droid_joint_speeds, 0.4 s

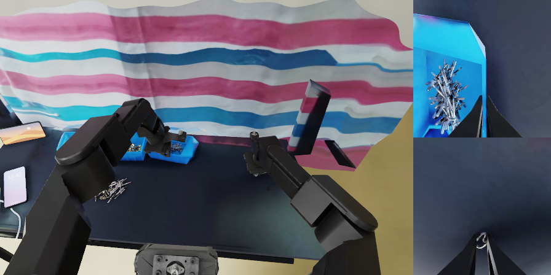R joints -52 25 63 -62 -59 -19 76, 546 -202 13, 8 2 -100, 21 -98 0, 12. L joints 71 -7 -72 20 3 -76 -5, 578 112 44, -3 -32 -95, -99 11 0, 3. Camera 4 -29 883, 62 1 -79, 5 -100 3

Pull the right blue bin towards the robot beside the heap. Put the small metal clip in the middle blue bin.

[-0.15, 0.14, 0.22, -0.18, -0.16, 0.25, 0.03, 1.00, -0.29, -0.30, 0.53, 0.71, 0.85, -0.04, -1.35, 1.00]
